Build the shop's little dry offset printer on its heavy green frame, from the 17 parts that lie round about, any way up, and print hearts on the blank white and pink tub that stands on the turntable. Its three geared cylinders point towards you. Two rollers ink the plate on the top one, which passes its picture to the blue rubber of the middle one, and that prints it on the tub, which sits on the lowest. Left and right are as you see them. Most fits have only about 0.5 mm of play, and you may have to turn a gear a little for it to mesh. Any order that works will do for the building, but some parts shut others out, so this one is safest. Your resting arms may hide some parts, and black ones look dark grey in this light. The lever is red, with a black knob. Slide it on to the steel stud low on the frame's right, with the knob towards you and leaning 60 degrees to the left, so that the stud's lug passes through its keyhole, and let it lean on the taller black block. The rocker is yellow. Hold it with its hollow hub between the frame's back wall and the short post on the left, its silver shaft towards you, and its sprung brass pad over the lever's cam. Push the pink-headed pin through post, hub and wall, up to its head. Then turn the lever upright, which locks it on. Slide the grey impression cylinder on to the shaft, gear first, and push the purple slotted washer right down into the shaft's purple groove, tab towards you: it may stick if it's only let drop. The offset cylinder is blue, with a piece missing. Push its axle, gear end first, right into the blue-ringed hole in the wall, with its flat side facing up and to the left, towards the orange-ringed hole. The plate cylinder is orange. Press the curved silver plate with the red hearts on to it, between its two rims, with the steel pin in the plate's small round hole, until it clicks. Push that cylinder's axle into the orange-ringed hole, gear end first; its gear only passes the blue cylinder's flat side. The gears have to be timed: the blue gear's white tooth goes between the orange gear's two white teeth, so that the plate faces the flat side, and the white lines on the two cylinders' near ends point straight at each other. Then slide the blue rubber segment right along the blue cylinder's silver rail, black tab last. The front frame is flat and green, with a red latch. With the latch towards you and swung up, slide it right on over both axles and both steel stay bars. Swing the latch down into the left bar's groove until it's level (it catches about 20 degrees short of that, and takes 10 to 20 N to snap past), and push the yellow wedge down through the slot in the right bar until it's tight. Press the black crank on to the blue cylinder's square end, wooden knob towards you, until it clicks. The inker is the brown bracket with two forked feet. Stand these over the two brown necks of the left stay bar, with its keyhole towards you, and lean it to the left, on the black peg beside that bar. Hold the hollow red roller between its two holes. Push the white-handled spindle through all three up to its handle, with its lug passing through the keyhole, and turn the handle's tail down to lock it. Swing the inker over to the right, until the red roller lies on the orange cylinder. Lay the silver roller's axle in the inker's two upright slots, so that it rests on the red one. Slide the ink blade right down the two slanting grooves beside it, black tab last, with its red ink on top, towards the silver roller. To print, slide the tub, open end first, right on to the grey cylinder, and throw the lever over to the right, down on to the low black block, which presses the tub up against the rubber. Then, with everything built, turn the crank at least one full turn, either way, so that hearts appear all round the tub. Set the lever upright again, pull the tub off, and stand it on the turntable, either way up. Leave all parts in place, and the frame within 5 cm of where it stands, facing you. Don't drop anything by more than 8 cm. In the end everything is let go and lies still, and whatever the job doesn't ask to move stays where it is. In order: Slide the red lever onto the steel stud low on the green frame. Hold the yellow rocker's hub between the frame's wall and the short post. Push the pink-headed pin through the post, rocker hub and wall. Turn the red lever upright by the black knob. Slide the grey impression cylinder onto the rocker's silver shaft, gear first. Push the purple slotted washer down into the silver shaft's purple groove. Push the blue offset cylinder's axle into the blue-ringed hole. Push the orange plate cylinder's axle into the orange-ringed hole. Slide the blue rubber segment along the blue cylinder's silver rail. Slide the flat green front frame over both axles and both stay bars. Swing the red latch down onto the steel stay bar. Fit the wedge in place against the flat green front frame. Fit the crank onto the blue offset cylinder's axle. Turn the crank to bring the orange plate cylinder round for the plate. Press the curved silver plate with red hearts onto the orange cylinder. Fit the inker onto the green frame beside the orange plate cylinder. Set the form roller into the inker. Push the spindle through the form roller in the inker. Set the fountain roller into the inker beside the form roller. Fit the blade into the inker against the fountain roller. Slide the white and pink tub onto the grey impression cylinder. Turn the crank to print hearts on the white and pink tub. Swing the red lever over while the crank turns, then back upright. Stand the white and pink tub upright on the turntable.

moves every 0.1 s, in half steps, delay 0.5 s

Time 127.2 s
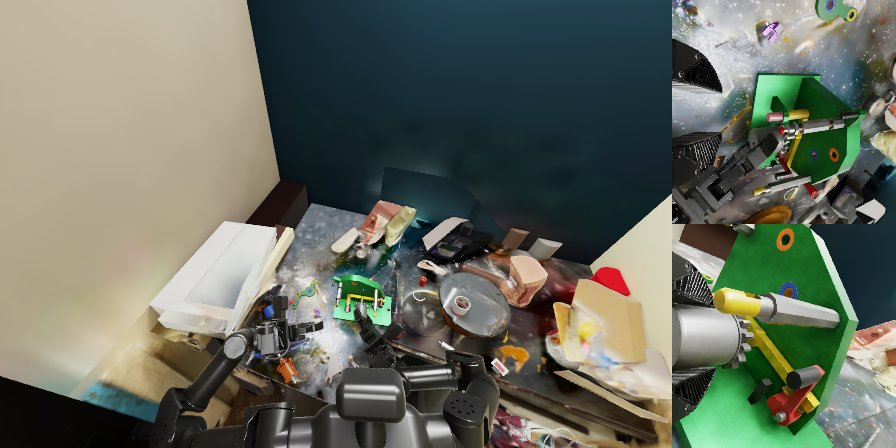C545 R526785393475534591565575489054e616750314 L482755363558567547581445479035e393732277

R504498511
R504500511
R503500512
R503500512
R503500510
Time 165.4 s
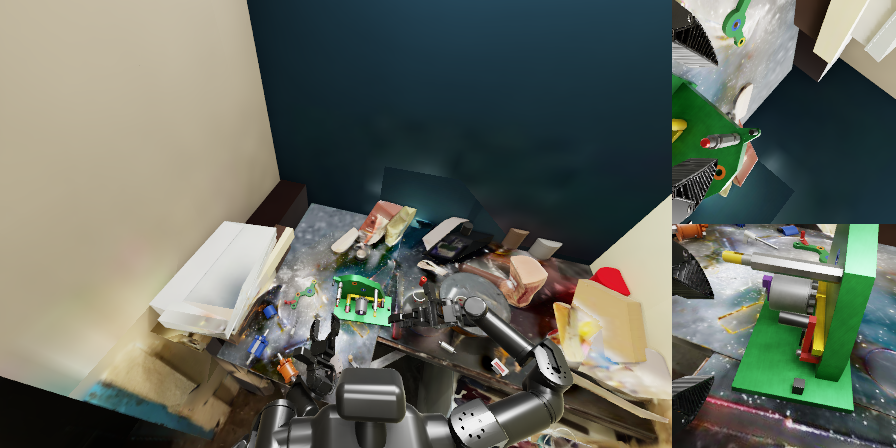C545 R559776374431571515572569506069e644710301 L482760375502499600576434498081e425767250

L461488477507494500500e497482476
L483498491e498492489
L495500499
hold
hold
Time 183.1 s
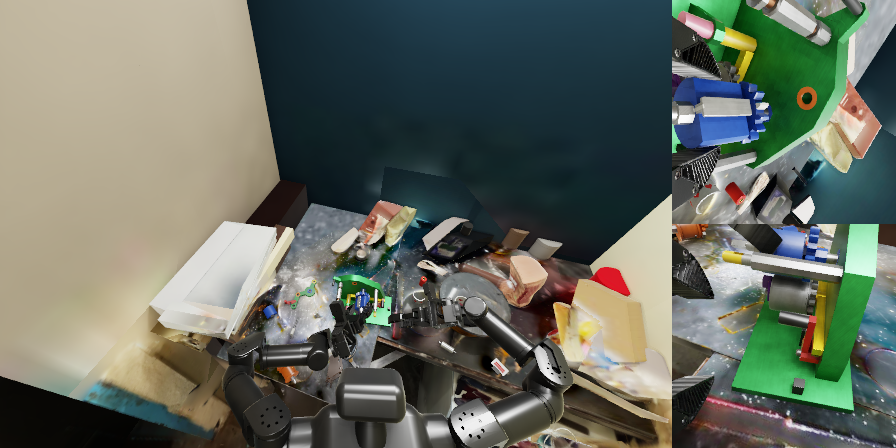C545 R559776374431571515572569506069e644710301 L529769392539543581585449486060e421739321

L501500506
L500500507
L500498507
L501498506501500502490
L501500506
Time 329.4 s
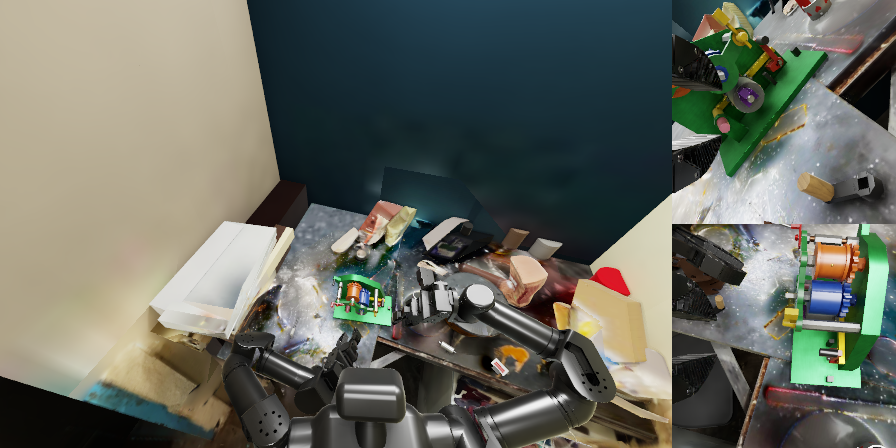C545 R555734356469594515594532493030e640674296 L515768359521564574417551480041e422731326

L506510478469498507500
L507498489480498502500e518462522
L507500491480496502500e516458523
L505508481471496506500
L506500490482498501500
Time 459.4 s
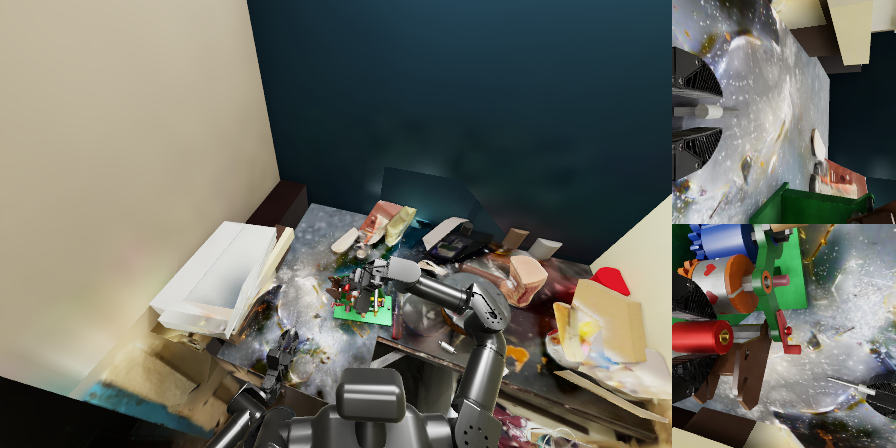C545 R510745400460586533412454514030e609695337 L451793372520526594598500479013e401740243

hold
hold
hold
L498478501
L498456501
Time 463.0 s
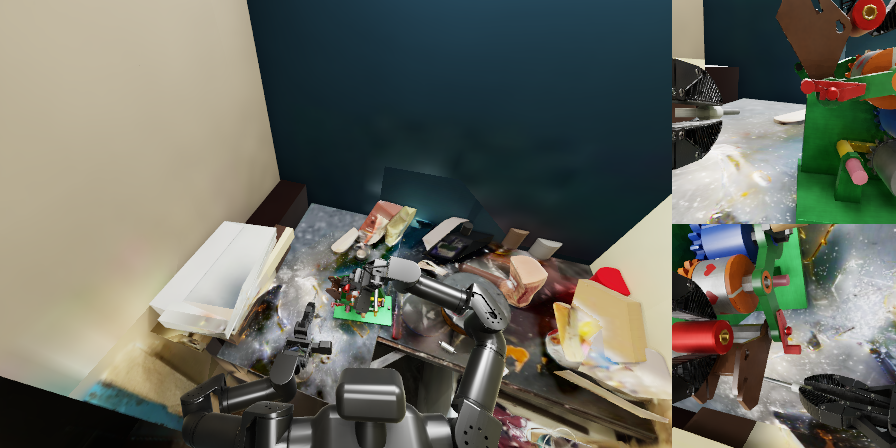C545 R510745400460586533412454514030e609695337 L473768391519521596497598480013e398738287

L501506478506504522490
L505502481505502516490
L508490479509500518490
L513492476508502521490
L510498482505502516490
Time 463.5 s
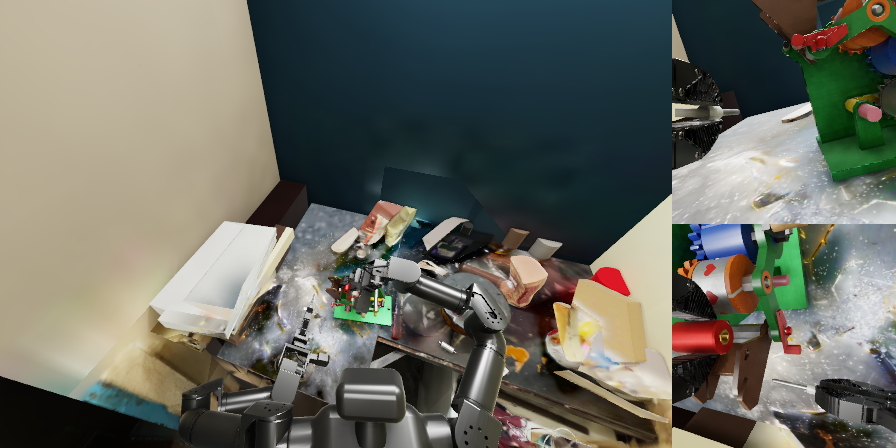C545 R510745400460586533412454514030e609695337 L471770385518516597465593491013e397737286

L521486473508502521490
L539468460513502530490
L557458452512502532490
L566448454513502534490
L574436456516502530490
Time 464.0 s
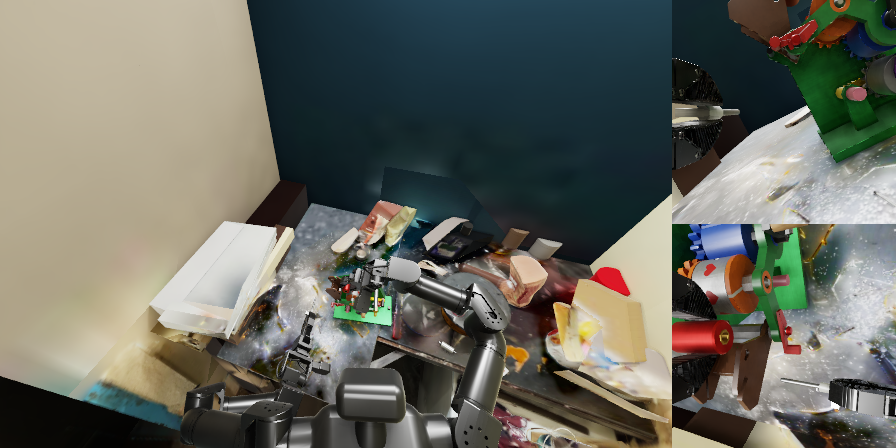C545 R510745400460586533412454514030e609695337 L473768381517513598452587497013e397739286

L578430458515500528490
L571438490512500521490
L563446523511500514490
L532468523507500508490
L510484508
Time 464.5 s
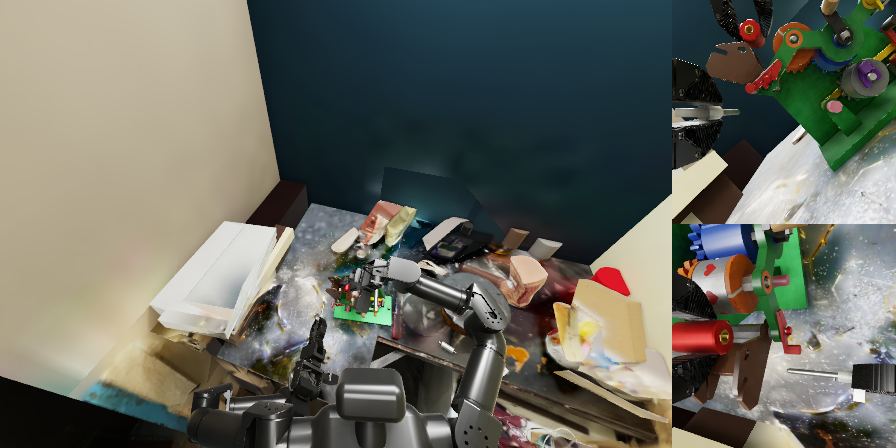C545 R510745400460586533412454514030e609695337 L487756369515506599426567507013e402744288

hold
hold
R500498500498498501490
R499498498
R497500502
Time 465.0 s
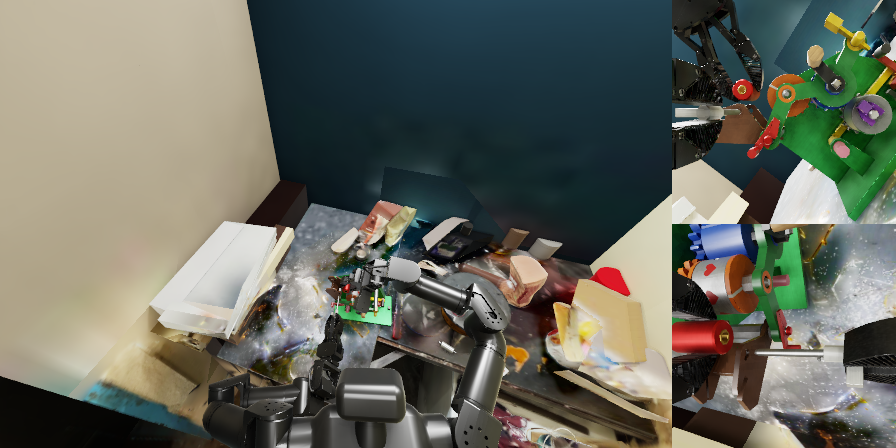C545 R510745400460586533412454514030e609695337 L499747370515501599419557512013e408750294

R494500501
R494502501
R494502501
R494504501
R494504501
R495504503
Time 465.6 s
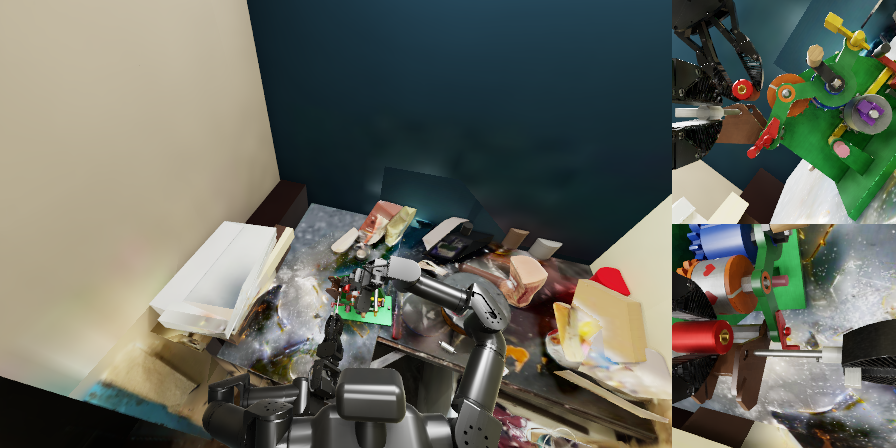C545 R509745400460586532412454514030e609695338 L499747370515501599419557512013e408750294

R495502503
R494502501
R494504501
R494504501
R494504501
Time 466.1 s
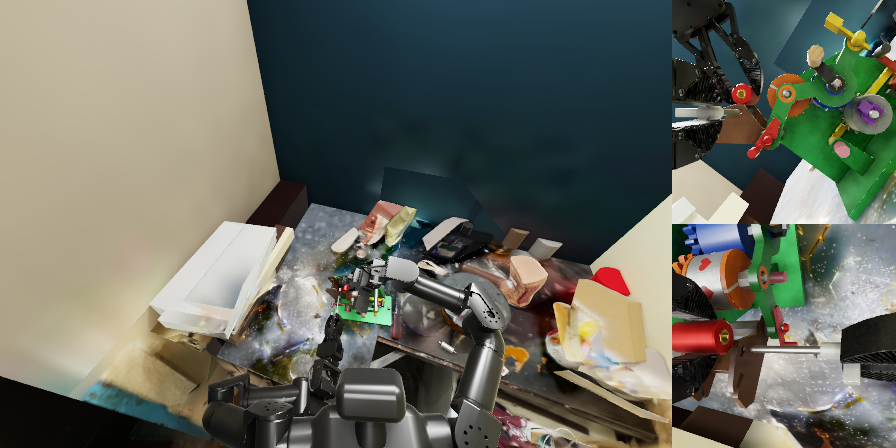C545 R508745400460586532412454514030e608696338 L499747370515501599419557512013e408750294

R494504501
R495504503
R496504500
R496502500
R494504501
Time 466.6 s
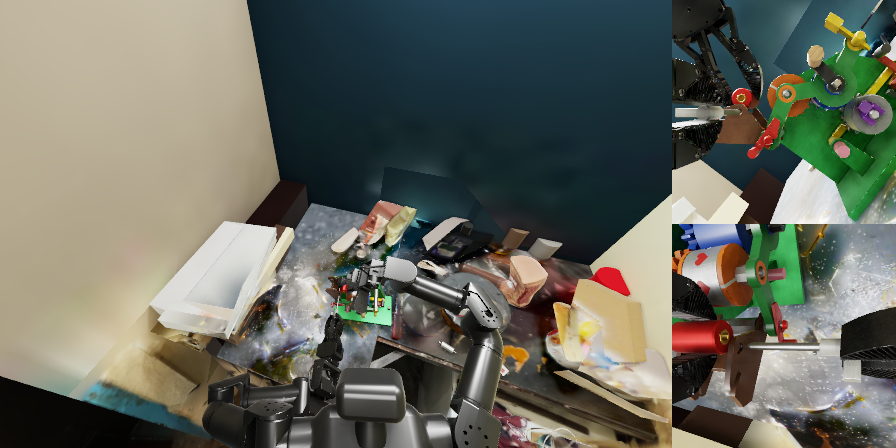C545 R507746401460586532412454514030e607696339 L499747370515501599419557512013e408750294

R491506501
R491506501
R489504502
R489504502
R494504501
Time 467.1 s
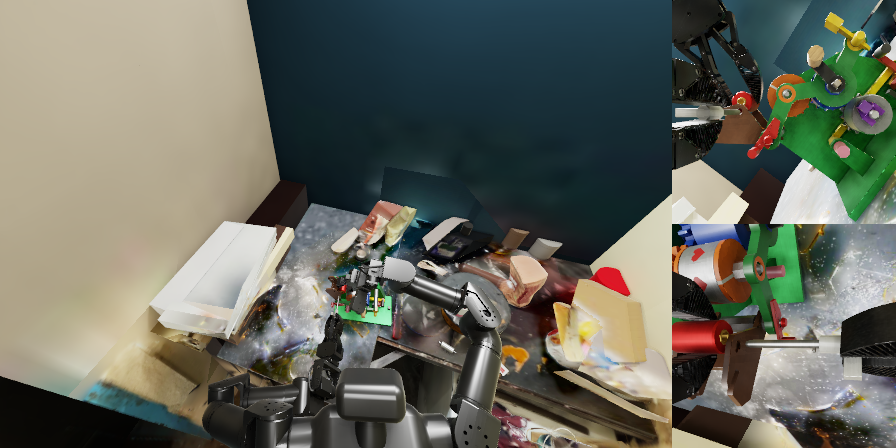C545 R506747401460586532412454514030e606696339 L499747370515501599419557512013e408750294

R497504499
hold
hold
hold
hold
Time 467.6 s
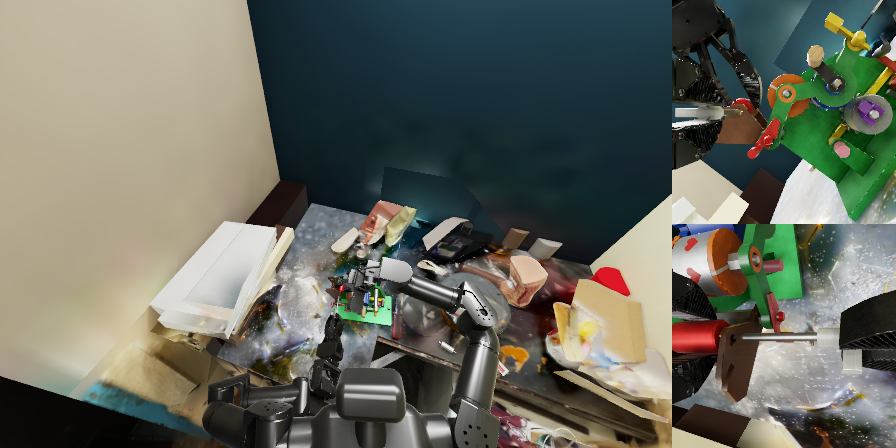C545 R504748401460586532412454514030e604696340 L499747370515501599419557512013e408750294

R497500499
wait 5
L500498500
L498494501501502502490
L499496503
L499498505
L501500506
L501500506
L501502506
L501502506
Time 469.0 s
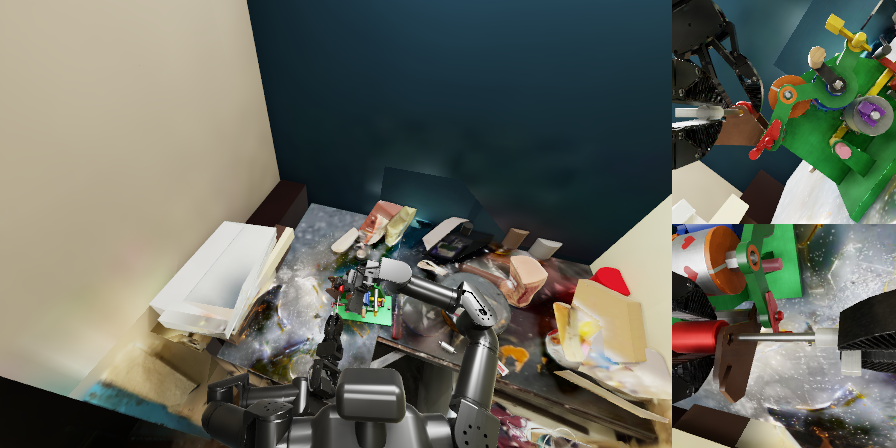C545 R503748401460586532412454514030e604697340 L499746370516501599419557513013e408750294

L502502508
L502502508
L501500506
L501500506
L502500508
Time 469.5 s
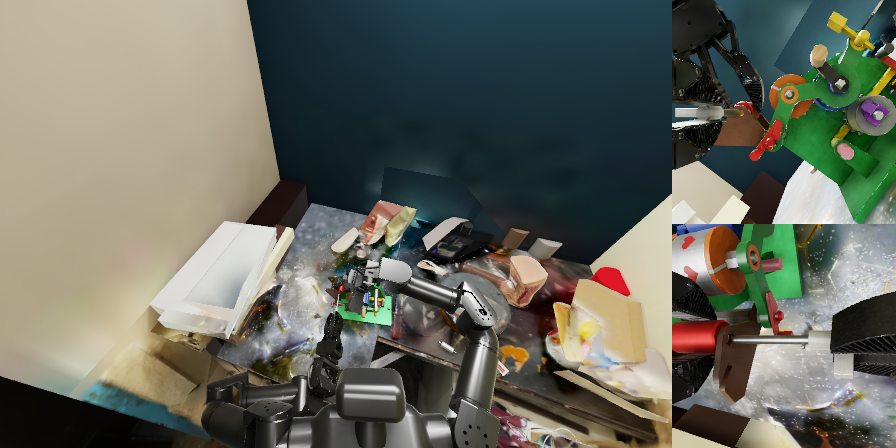C545 R503748401460586532412454514030e604697340 L499746371516501599418557513013e408749294

L502500508
L502500508
L502500508
L502500508
L502500508
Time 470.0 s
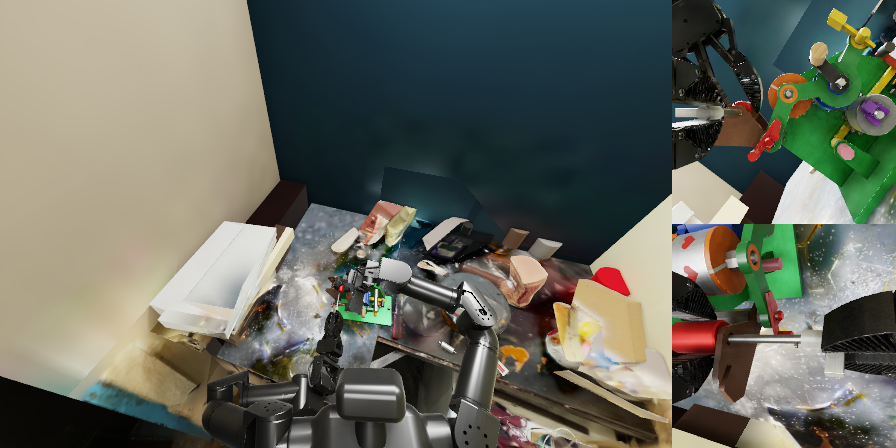C545 R503748401460586532413454514030e604697340 L499746373516501599419557513013e408749295

L501500509
L501500509
L502500508
L502500508
L501500509
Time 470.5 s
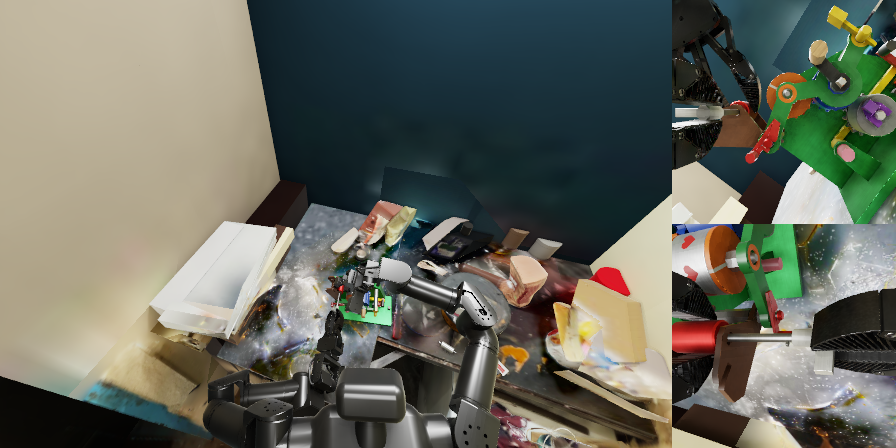C545 R503748401460586532413454514030e604697340 L500746375516501599419557513013e409749296

L501500509
L501498506
L501498506
L501500509
L501500509
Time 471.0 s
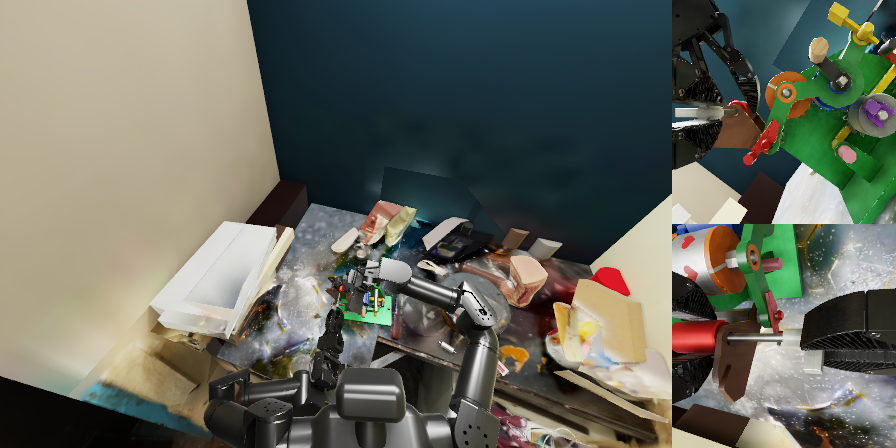C545 R503748401460586532413454514030e604697340 L500746376516501599419557513013e409750296

L501500506
L501500506
L501500509
L501500509
L501498509
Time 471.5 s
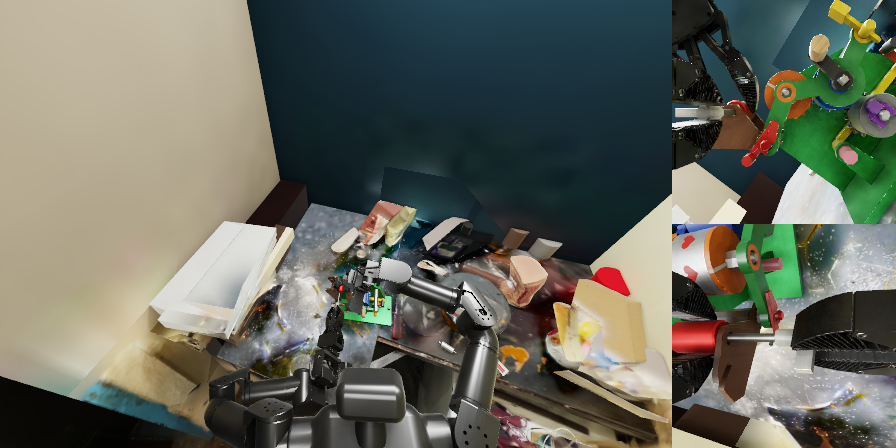C545 R503748401460586532413454514030e604697340 L500746378516501599418556513013e409750297

L501498509
L501500509
L501500509
L501500509
L501500509
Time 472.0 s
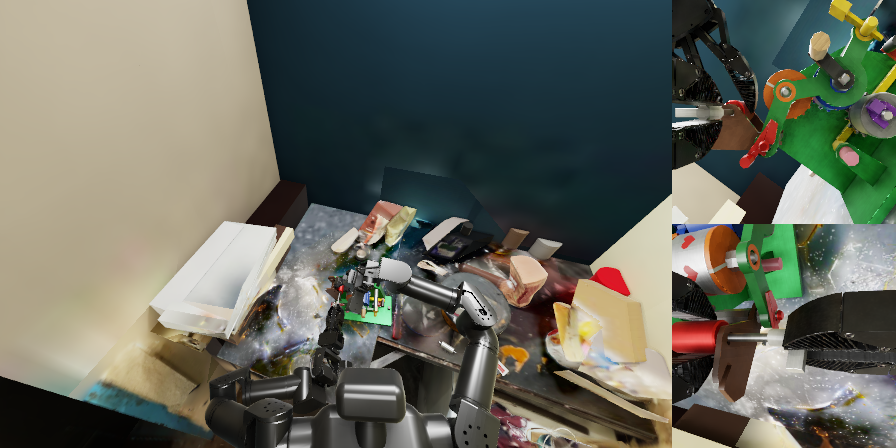C545 R503748401460586532413454514030e604697340 L501746379516501599419557513013e410750297

L501500509
L502500508
L501498509
L501498509
L501500506
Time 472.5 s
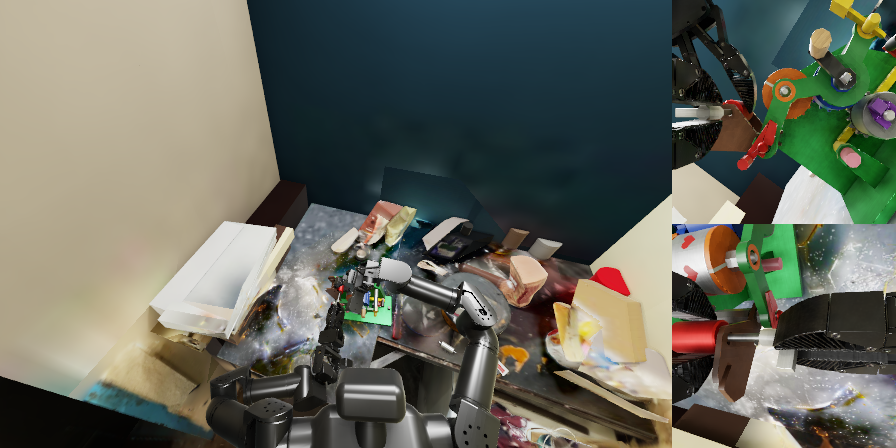C545 R503748401460586532413454514030e604697340 L501746381516501599418556513013e410750298

L501500506
L501500509
L501500509
L501500509
L501500509
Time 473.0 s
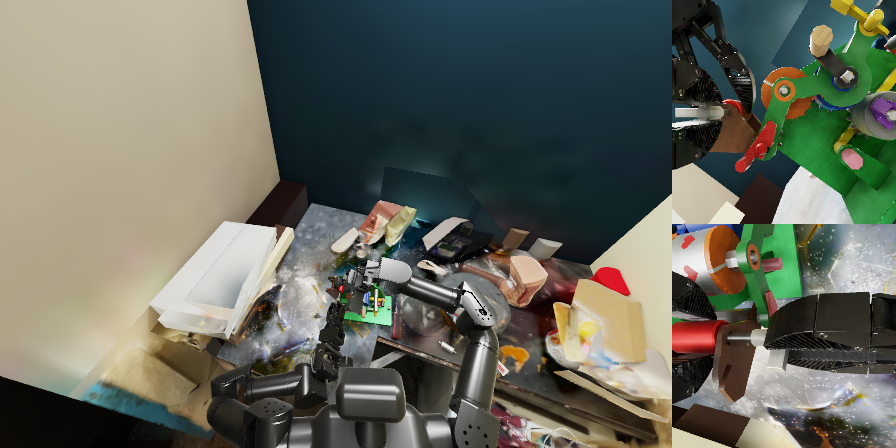C545 R503748401460586532413454514030e604697340 L501746383516501599418556513013e411750299

L501500509
L500498507
L500498507
L501500509
L501500509
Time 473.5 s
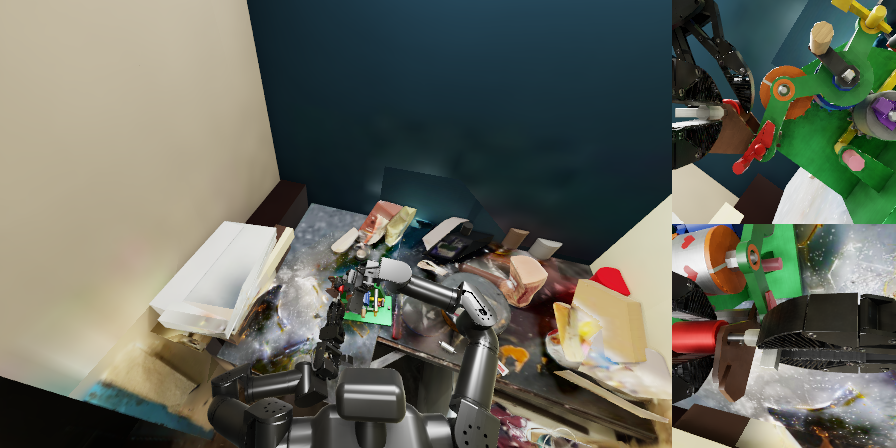C545 R503748401460586532413454514030e604697340 L501746384516501599419557513013e411750299

L500500507
L501500506
L501500509
L501498509
L500498507
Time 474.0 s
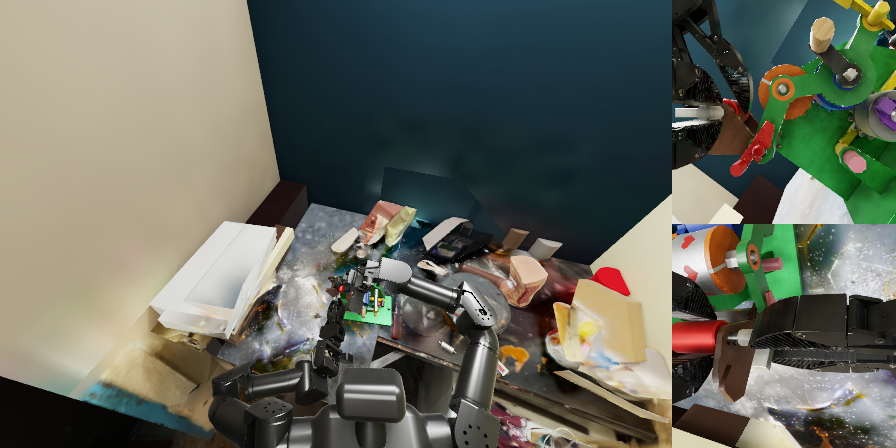C545 R503748401460586532413454514030e604697340 L502746386516501599418556513013e412750300

L501500509
L501500509
L500500500
hold
hold
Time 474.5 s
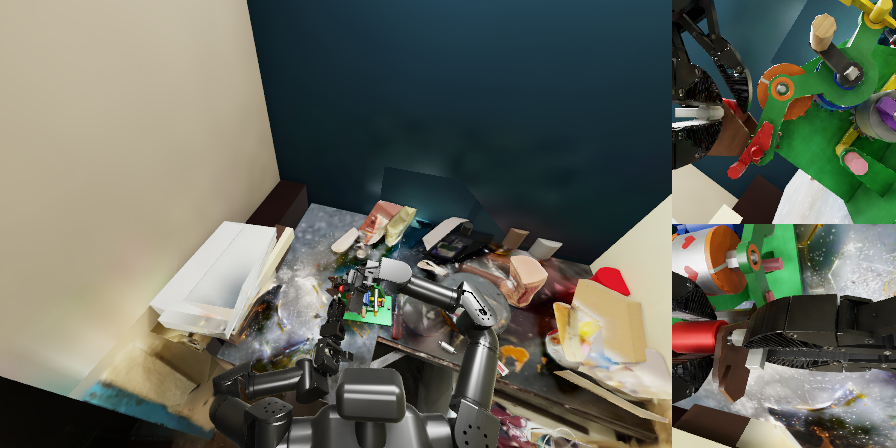C545 R503748401460586533413454514030e604697340 L502746387516501599419557513013e412750301

hold
hold
L500500504
L501500506
L501500506
L501500506
L500500504
L500500504
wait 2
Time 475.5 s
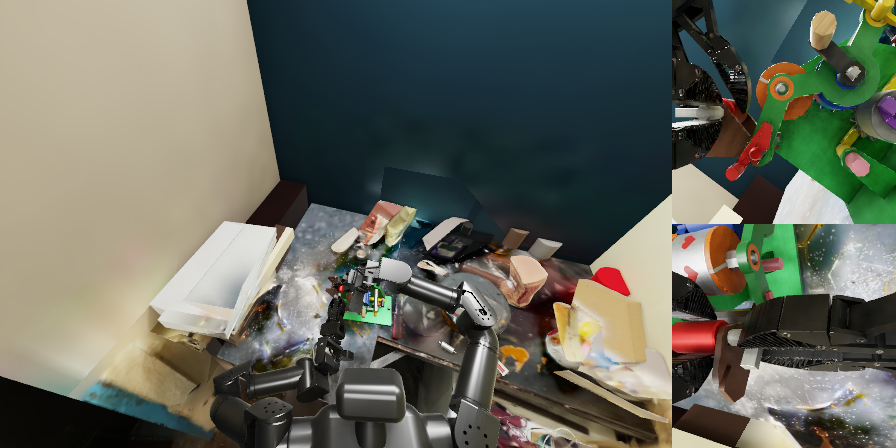C545 R503748401460586532413454514030e604697340 L502746388516501599418557513013e413750301

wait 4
R499500498499500498522
R499500498499500498522
R498498501500500500519
R501498506500500500509
R503498505
R501498506
R501498506
R501498506
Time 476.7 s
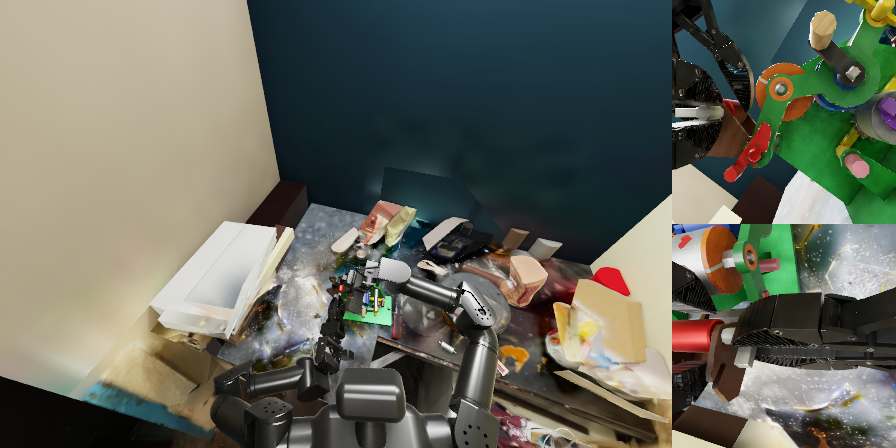C545 R503749401460586532412454514048e604696340 L502746388516501599419557513013e413751301

R503498505
R502498503
R500498504
R501498506
R503498505
R503498505
R503498505
R501498506
R501498506
R502498503
hold
R502498503
R502498503
R502500503
R502500503
R502500503
R502500503
R502500503
hold
R508484498
R515468491
R528448485
R537438480
R550428479503502501495
R558424477503500501495
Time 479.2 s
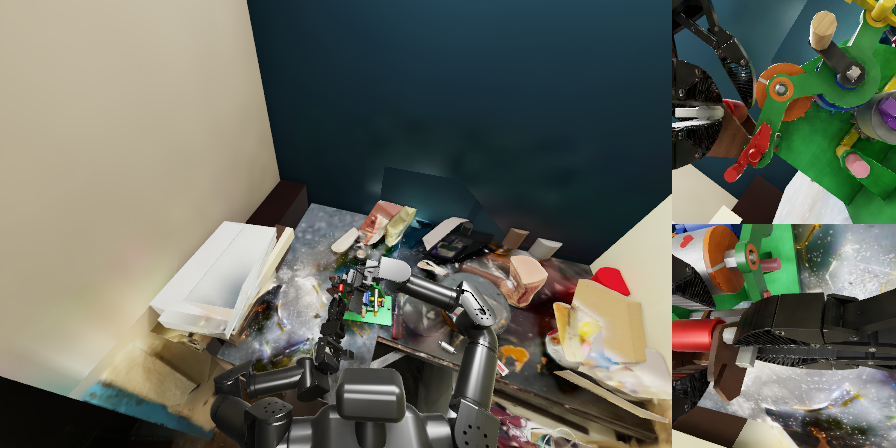C545 R504748401460586531412454514050e605695339 L502746388516501599419557513013e413751301

R536450486
R512480497
R501500497
hold
hold
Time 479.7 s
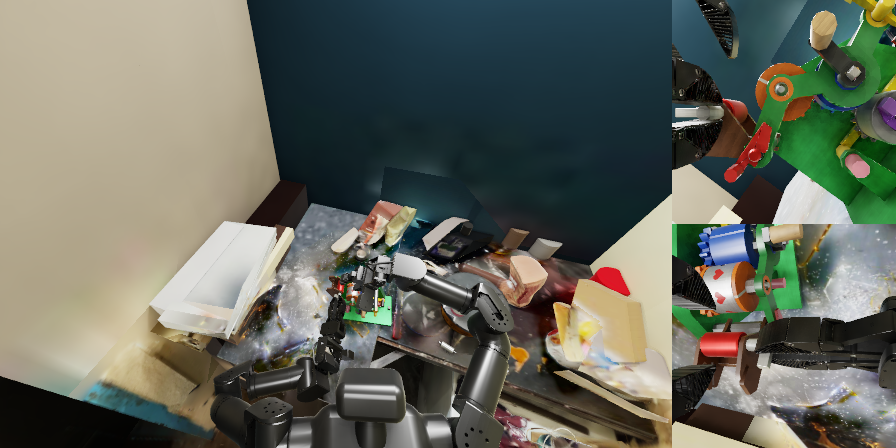C545 R514733395460586531412454514048e612691336 L502746388516501599419557513013e413751301

R503502501502500499500e500498500
R508504505507496496500e504494495
R516508511515492491500e511488491
R528512516525486487500e517482485
R539516514529482483500e523476477
R549524512529478478500e526472473
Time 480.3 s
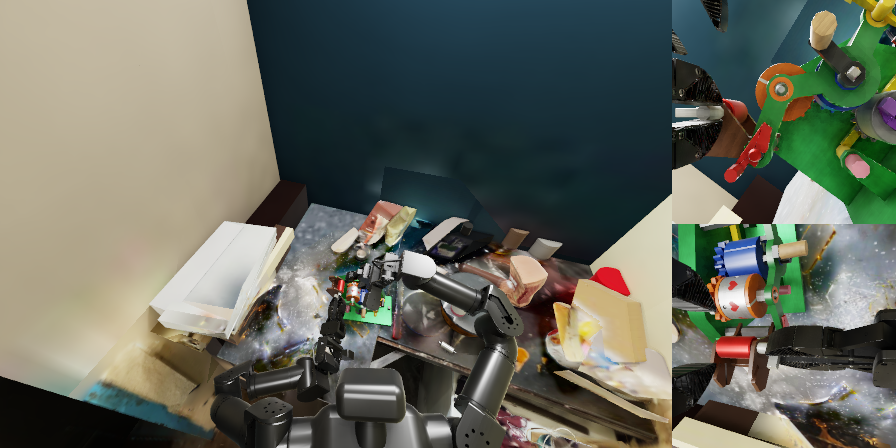C545 R516731395460586532412454514047e615689333 L502746388516501599419557513013e413751301

R560530506530472473500e530472468
R574542500528470469500e535472461
R586552488524466467500e537472457
R600562475518464464500e539474451
R614570465511464461500e539478449
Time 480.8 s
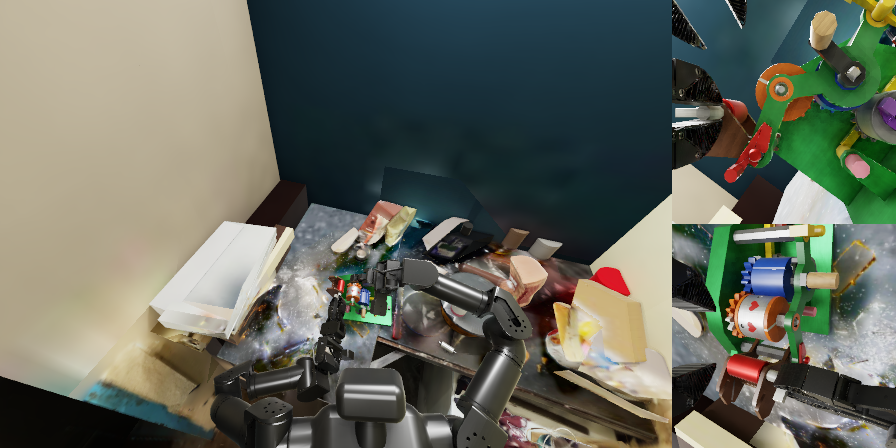C545 R523734399465582546407465491047e620685329 L502746388516501599419557513013e413751301

R626576453503466459500e538484447
R636580440496470458500e537488445
R643580431491472461500e539494444
R645578423486474462500e536500443
R643572419483480464500e532504448
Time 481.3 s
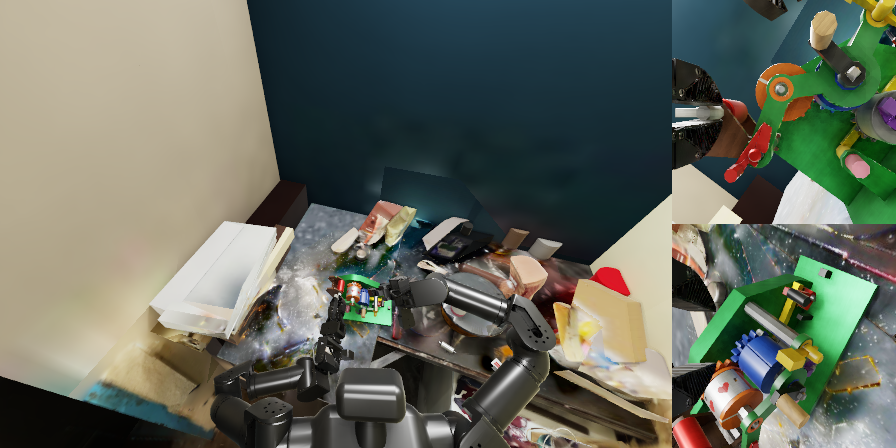C545 R546748395474581553410500456047e629679318 L502746388516501599419557513013e413751301

R635562417481484467500e530508452
R624554419480486470500e526512454
R610544423480490475500e523514461
R593536430482494478500e521516464
R576528440485496483500e518516471
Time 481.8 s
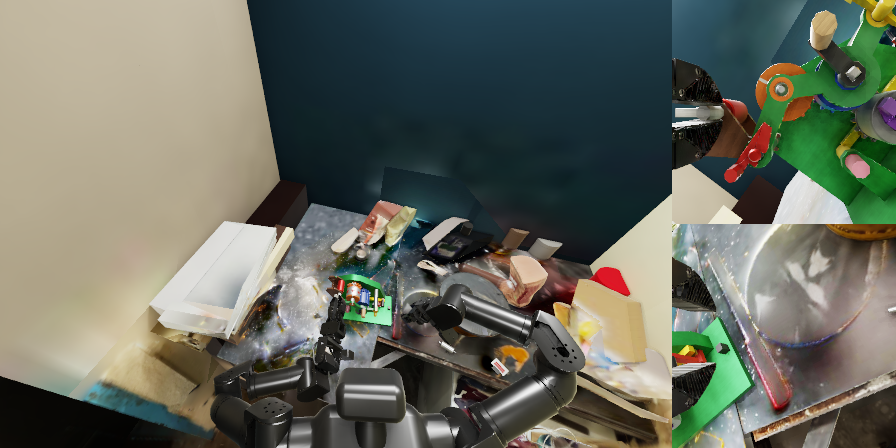C545 R583769378493591541429524434047e638678305 L502746388516501599419557513013e413751301

R559520451487496487500e513512476
R541514464489498490500e509510483
R523508479494498494500e504506491
R507504491e503502493
hold
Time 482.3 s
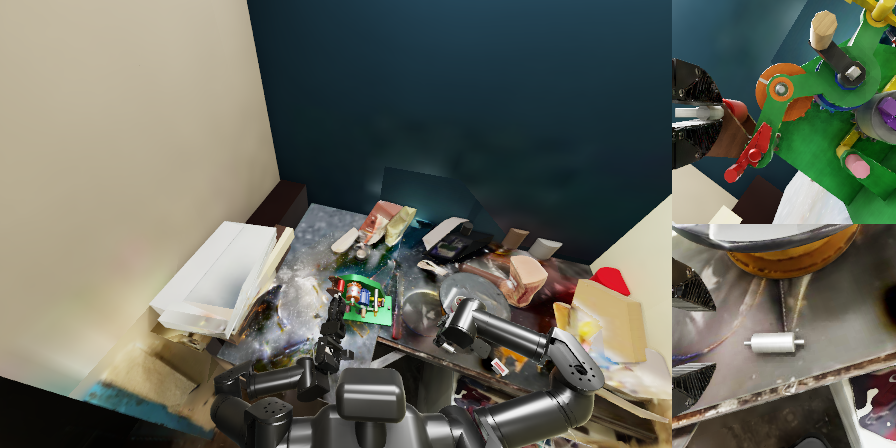C545 R610780359512596525441527424047e643681296 L502746388516501599419557513013e413751301

hold
hold
hold
L500502504
L500502507
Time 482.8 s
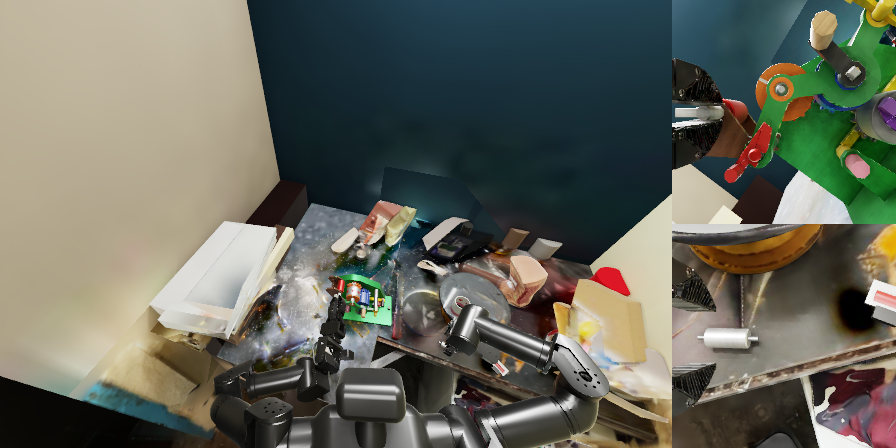C545 R616782354516596521444526422047e645683293 L502746388516501599419557513013e413751301

L499502510
L497502511497498502490
L497502511
L500500500500500500490
L500500500
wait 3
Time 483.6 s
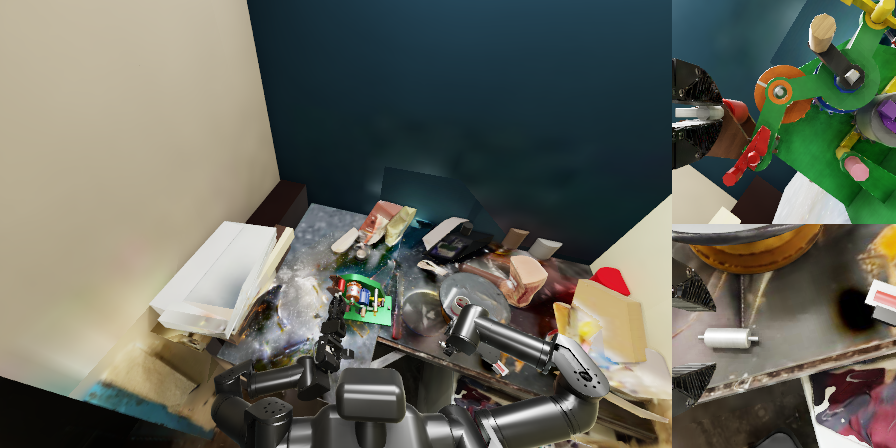C545 R616782354516596521444526422047e645683293 L503746390516501599418556512013e413751302

L498500501499500494490
L498500501497500488490
L500500500497500483490
L500502500497500479490
L500502500495500473490
L500502500494498466490
L500502500495498464490
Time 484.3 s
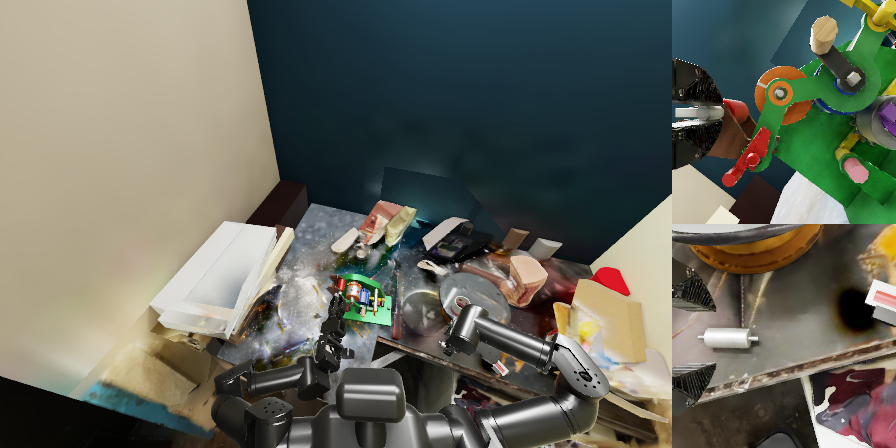C545 R616782354516596521444526422047e645683293 L503746390516501599421560512013e414752301

L500502500495500464490
L498502501495500464490
L498502501495500464490
L500502500495500464490
L500502500494498466490
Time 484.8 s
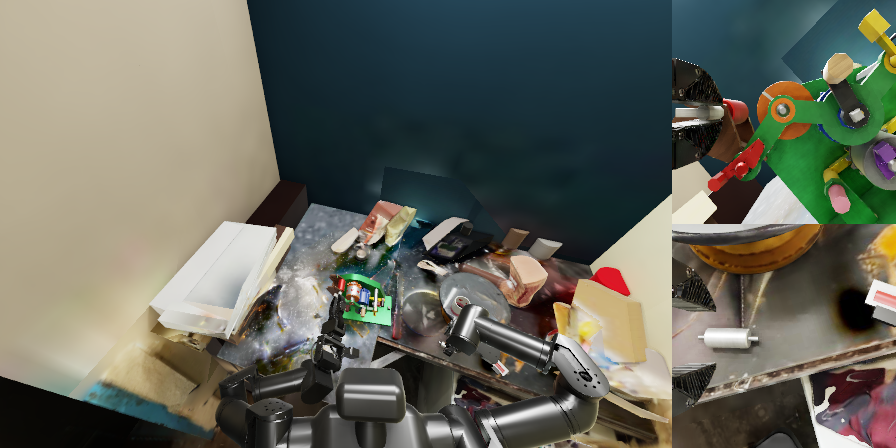C545 R616782354516596521444526422047e645683293 L503746390516501599439579509013e417756298

L500502500493498465490
L500502500495500464490
L503502501495500464490
L504502500493500465490
L506502499493500465490
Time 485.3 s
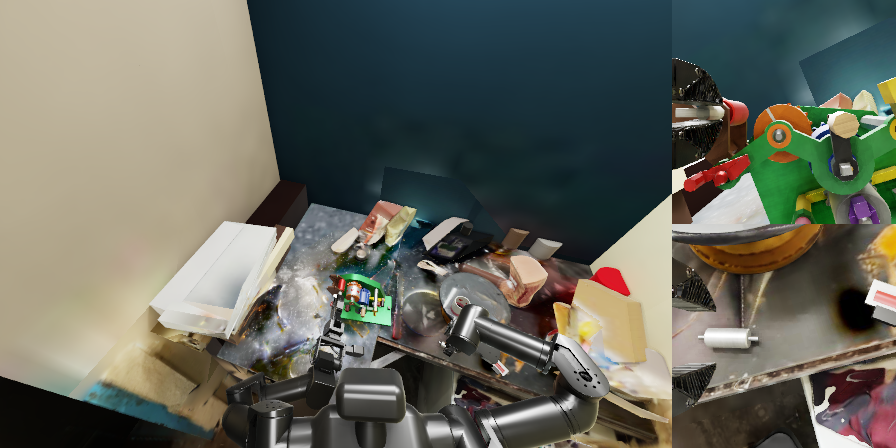C545 R616782354516596521444526422047e645683293 L503746390516501599468594505013e423762295

L506502499495500464490
L506502499495500464490
L504502500493500465490
L504502500493500465490
L504502500495500464490
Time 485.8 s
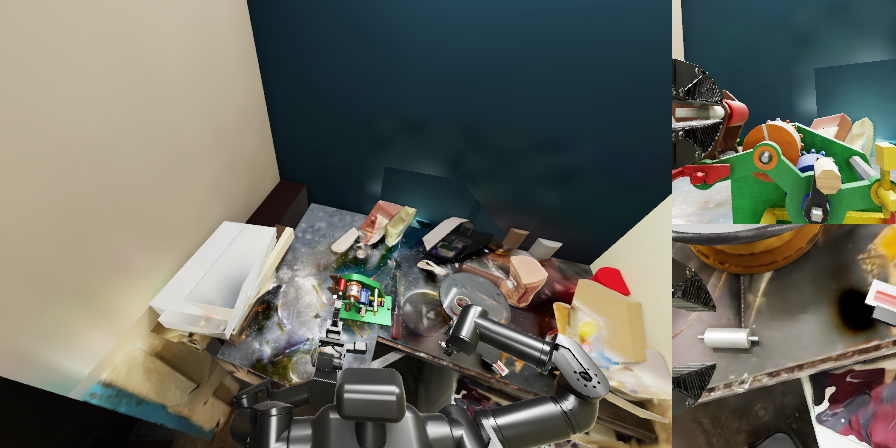C545 R616782354516596521444526422047e645683293 L503746390516500599500600500013e429767291

L504502500495500464490
L503502498493500465490
L503502498493500465490
L504502500495498464490
L504502500495498464490
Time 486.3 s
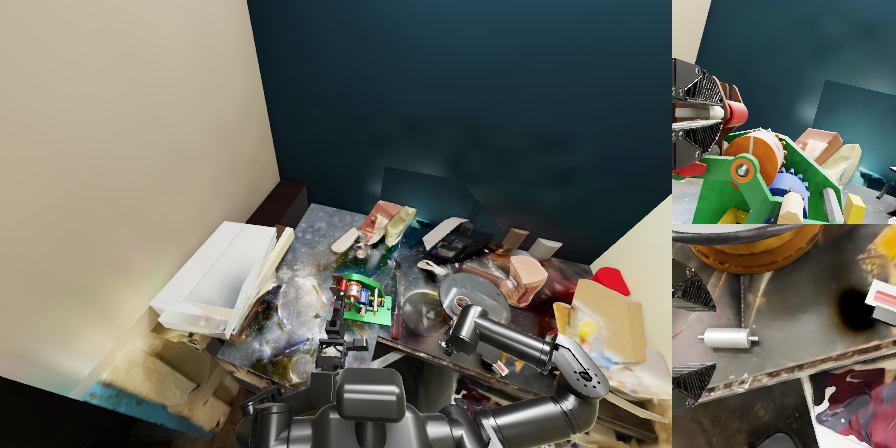C545 R616782354516596521444526422047e645683293 L505747389516500599533594495013e435772286

L503502498495500464490
L502500499495500464490
L502500499495500464490
L502500499495498464490
L502500499495498464490e524504474
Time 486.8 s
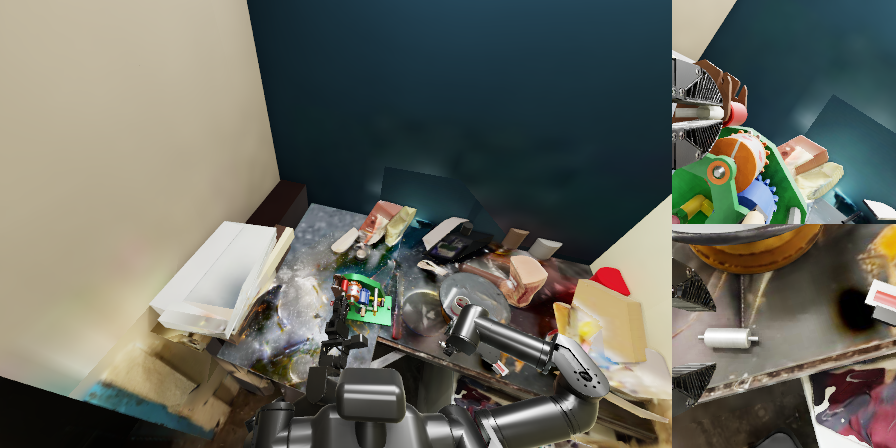C545 R616782354516596521444526422047e645683293 L507747389516500599561579490013e443776276

L502500499495500464490e518502480
L502500499496500465490
L502500499495498464490
L503500498495498464490e518500483
L503500498495500464490e504500491
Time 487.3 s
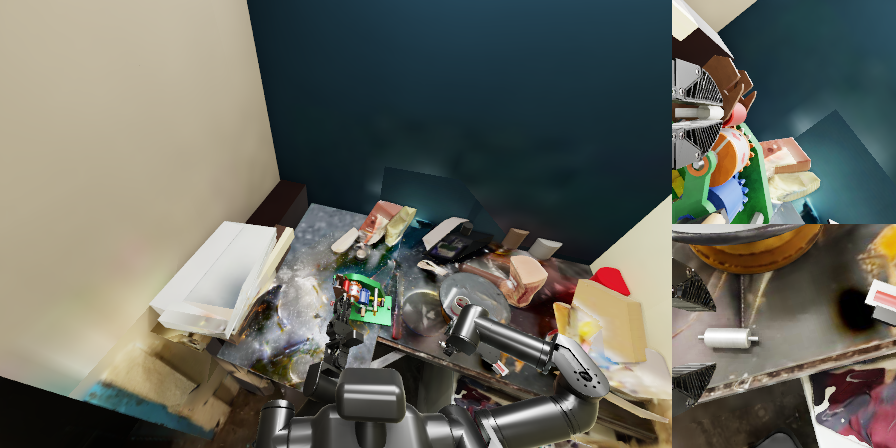C545 R616782354516596521444526422047e645683293 L508748389516500599583553487013e452779266

L504500500496500465490
L504502500495500464490
L506502499495500464490e509498488
L506502499497500479490e491500501
L506502499
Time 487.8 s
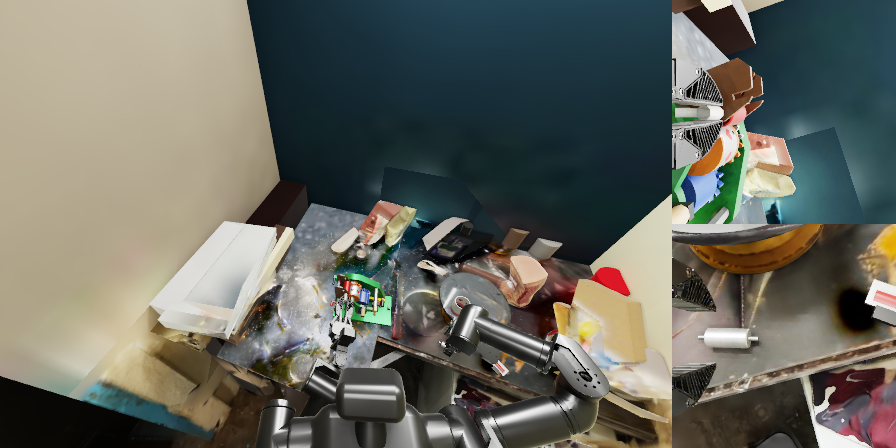C545 R616782354516596521444526422047e645683293 L509749389515500599596523485013e457779261

L506502499
L506502499
L506502499
L506502499
L506502499
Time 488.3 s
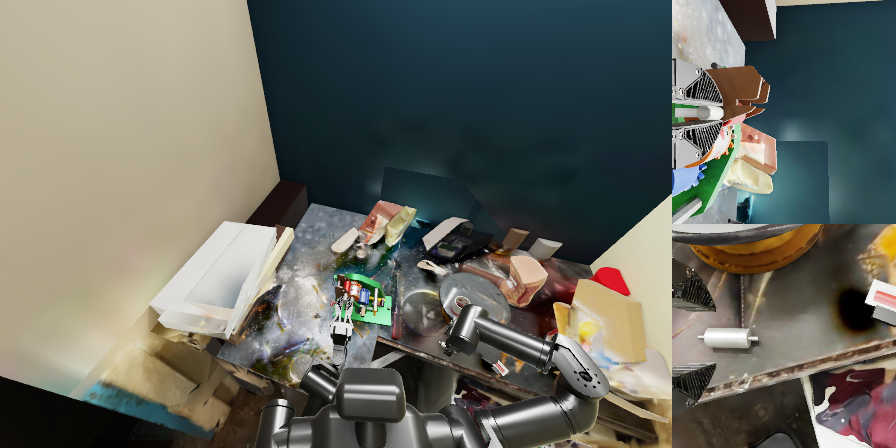C545 R616782354516596521444526422047e645683293 L509749389514500599599501486013e459779259

L506502499
L504500500
L500500500
L500500500500500500490e469500523
L500500500500500500522e471500522
L503500501499500503522
L502502499498500501518
L503498498500500500508
L503498498
L503498498
hold
